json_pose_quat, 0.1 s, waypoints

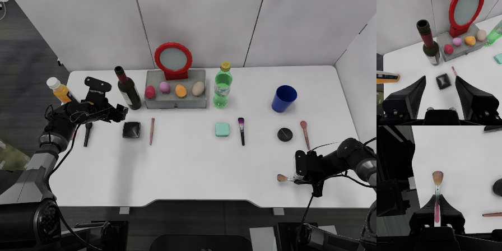R 181 -313 64, -10 32 -94, 97 -16 -16, 9. L 385 291 190, 57 -18 -80, -35 -94 -4, 68. Camera 0 9 854, 43 5 -90, 2 -100 -5
{"right": {"position": [0.181, -0.313, 0.064], "rotation": [0.157, -0.759, -0.629, -0.065], "gripper": 0.009}, "left": {"position": [0.385, 0.291, 0.190], "rotation": [0.035, 0.933, -0.176, 0.311], "gripper": 0.068}}

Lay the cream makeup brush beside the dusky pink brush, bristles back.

{"right": {"position": [0.201, -0.264, 0.064], "rotation": [0.151, -0.751, -0.642, -0.008], "gripper": 0.004}, "left": {"rotation": [0.036, 0.933, -0.178, 0.310]}}
